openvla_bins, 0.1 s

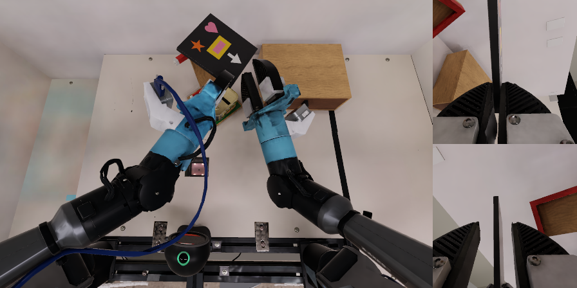R 77 -151 411, -23 -95 21, -32 28 91, 33. L 18 -123 383, 49 -78 39, 29 -28 -91, 7. Camera 585, -1 -28 -96

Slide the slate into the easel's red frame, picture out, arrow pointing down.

126 122 129 128 129 127 89 128 128 128 128 128 128 0
